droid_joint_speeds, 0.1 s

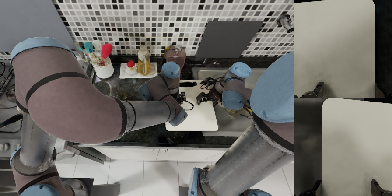R joints 70 -70 127 -143 -82 -20, 474 -320 18, -1 15 -99, 0 99 15, 87. L joints 37 -53 101 -144 -95 -53, 476 -127 15, 0 -15 -99, -1 99 -15, 88. Camera 72 1 806, 49 2 -87, 2 -100 -1

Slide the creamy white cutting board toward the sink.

[-0.01, 0.01, 0.00, 0.00, 0.00, -0.01, 0.00, -0.01, 0.02, -0.03, 0.01, 0.00, -0.01, 0.00]
